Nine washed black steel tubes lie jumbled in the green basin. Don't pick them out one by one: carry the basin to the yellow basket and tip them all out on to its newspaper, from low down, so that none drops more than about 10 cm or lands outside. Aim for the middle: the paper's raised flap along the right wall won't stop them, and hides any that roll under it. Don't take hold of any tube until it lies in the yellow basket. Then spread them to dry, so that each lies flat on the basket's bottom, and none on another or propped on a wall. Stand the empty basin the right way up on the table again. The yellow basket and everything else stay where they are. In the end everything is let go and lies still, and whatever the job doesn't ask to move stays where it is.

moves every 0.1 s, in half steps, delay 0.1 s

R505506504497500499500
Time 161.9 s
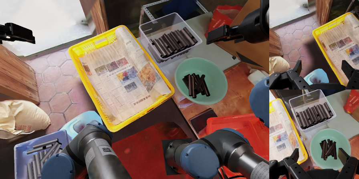C568 R577582327499588547600498506088 L418580320496587549600502505087

R515524514492502498500
R532552527483502499500
R552580541473504502500
R577606548466504506500
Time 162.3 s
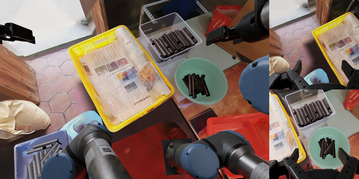C568 R580589330500591541600498505088 L418580320496587549600502505087

R602628547462506511500
R625646535464506517500
R642660521464510526500
R653666503470512532500
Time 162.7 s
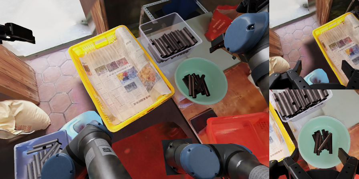C568 R600613337493598518600507501088 L418580320496587549600502505087

R656666485476514538500
R647660466485514537500
R633644454492514537500
R609622449498514532500
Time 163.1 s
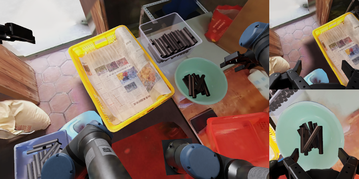C568 R624640335474596506596526491088 L418580320496587549600502505087

R583594456499512526500
R550558471499508514500
R521524488501504506500
R503504498
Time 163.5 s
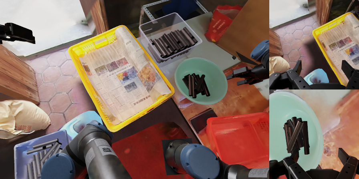C568 R641659326459591507589542483088 L418580320496587549600502505087

hold
hold
hold
R497510502500500500460
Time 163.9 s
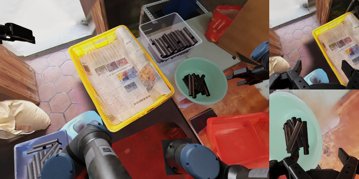C568 R641659326458591508589542483088 L418580320496587549600502505087

R493522504500500500460
R490532506498500501460
R487534505498500501467
R490522503500500500483
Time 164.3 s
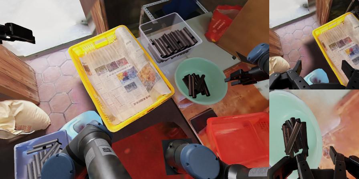C568 R640663327458591508589542483050 L418580320496587549600502505087

R489522502500500500490
R489524502
R486532504
R486532504
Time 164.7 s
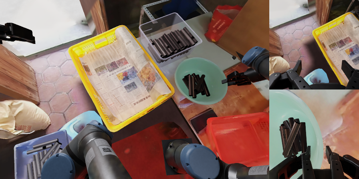C568 R638667327459591508589542483037 L418580320496587549600502505087

R489524502
R489522502
R489522502
R489520502
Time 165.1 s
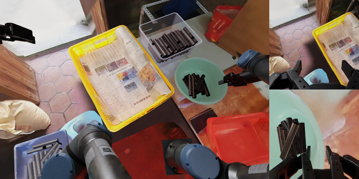C568 R637671328459591508589542483037 L418580320496587549600502505087

R491518501
R491518501
R494514501
R494512501
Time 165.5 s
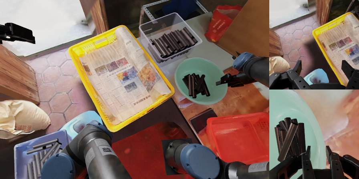C568 R635674328459591508589542483037 L418580320496587549600502505087

R494514501
R494512501
R497506499500500500463
R499502498500500500463
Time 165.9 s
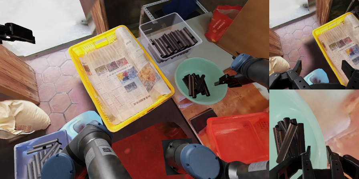C568 R634676328459591508589542483037 L418580320496587549600502505087

R499502498500500500464
R500500500500500500480
R502502499500500500485
R502502499500500500485
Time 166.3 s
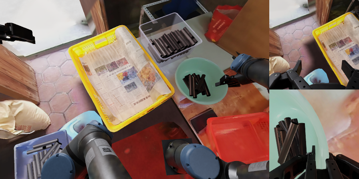C568 R634676328458590508589543483015 L418580320496587549600502505087

R502502499499500498485
hold
hold
hold
hold
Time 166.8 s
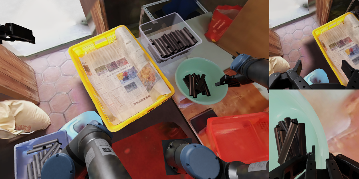C568 R634676328459591508589542483016 L418580320496587549600502505087

R503490501500500507490
R506480503501500513490
R510470506504500519490
R510472506503500517488
R508476505502500515490
